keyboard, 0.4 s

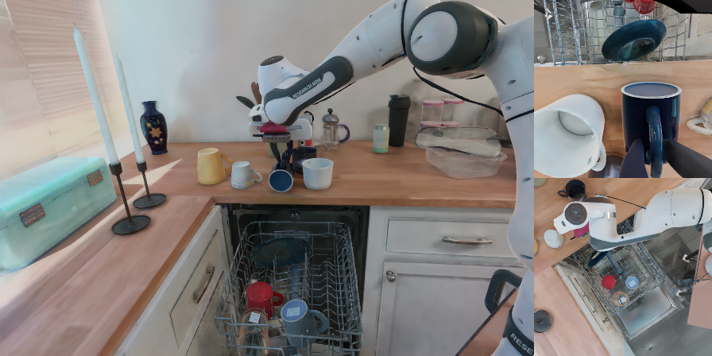R 35 345 990, 8 95 30, -98 1 20, 26. Camera 446, -2 38 92, 100 6 0

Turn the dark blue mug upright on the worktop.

> a3 f4 s4 k14 q1 j3
